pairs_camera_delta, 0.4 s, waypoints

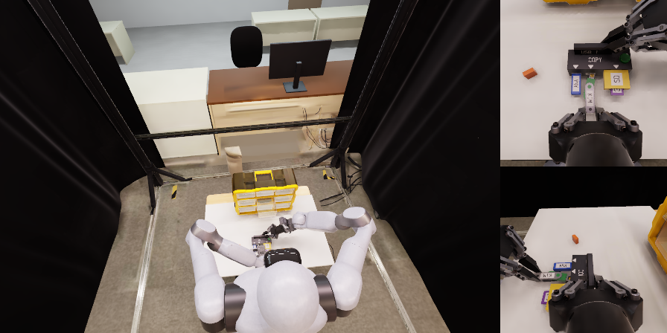R 77 454 1350, -74 46 49, -7 -77 63, 13. L 63 563 1300, -2 25 97, 99 -9 4, 18. Camera 1383, -3 -63 -78

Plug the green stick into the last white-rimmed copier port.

R: position x=+0 y=+0 z=+0 grip=-10 | L: position x=+5 y=-2 z=-1 rotation rx=+0.3 ry=+0.5 rz=-0.1 grip=-15
